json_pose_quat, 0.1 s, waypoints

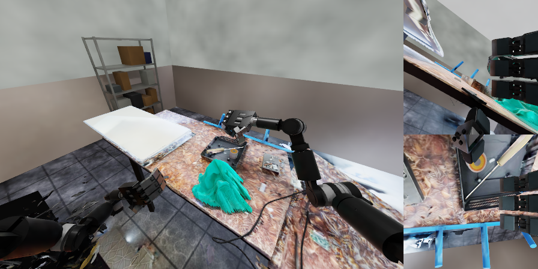R 681 -209 149, 17 -46 -87, -98 -18 -10, 57, tips -110 -60 135, -119 -125 137, -95 -144 136, -70 -161 128. L 480 198 10, 86 -47 -19, -1 -39 92, 33, tips -111 67 130, -102 105 129, -78 123 129, -55 142 122. Base. Camera 34 1 601, 83 -1 -55, 0 -100 0
{"right": {"position": [0.681, -0.209, 0.149], "rotation": [0.122, 0.735, -0.630, 0.221], "gripper": 0.057, "thumb": [-0.110, -0.060, 0.135], "index": [-0.119, -0.125, 0.137], "middle": [-0.095, -0.144, 0.136], "ring": [-0.070, -0.161, 0.128]}, "left": {"position": [0.480, 0.198, 0.010], "rotation": [0.482, 0.722, 0.272, 0.414], "gripper": 0.033, "thumb": [-0.111, 0.067, 0.130], "index": [-0.102, 0.105, 0.129], "middle": [-0.078, 0.123, 0.129], "ring": [-0.055, 0.142, 0.122]}, "base": [0.000, 0.000, 0.000]}

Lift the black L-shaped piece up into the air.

{"right": {"position": [0.681, -0.210, 0.149], "rotation": [0.124, 0.736, -0.628, 0.219], "gripper": 0.056, "middle": [-0.094, -0.144, 0.136], "ring": [-0.069, -0.160, 0.128]}, "left": {"position": [0.490, 0.193, 0.010], "rotation": [0.480, 0.721, 0.276, 0.416], "gripper": 0.031, "index": [-0.102, 0.104, 0.129], "middle": [-0.078, 0.122, 0.129]}}
